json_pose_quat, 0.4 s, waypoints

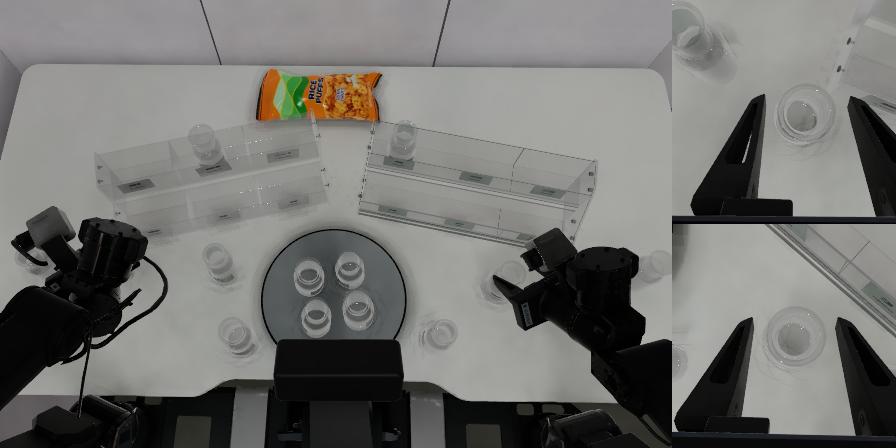R 223 -246 102, 61 36 -70, 51 -86 0, 53. L 235 358 108, 60 40 -69, 59 -81 4, 53. Camera 0 -1 865, 36 2 -93, 3 -100 -1
{"right": {"position": [0.223, -0.246, 0.102], "rotation": [0.103, -0.890, -0.241, -0.373], "gripper": 0.053}, "left": {"position": [0.235, 0.358, 0.108], "rotation": [0.105, -0.872, -0.292, -0.378], "gripper": 0.053}}

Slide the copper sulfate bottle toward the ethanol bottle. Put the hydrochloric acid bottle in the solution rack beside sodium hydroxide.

{"right": {"position": [0.222, -0.246, 0.076], "rotation": [0.104, -0.893, -0.240, -0.366], "gripper": 0.020}, "left": {"position": [0.235, 0.359, 0.081], "rotation": [0.113, -0.873, -0.294, -0.372], "gripper": 0.021}}
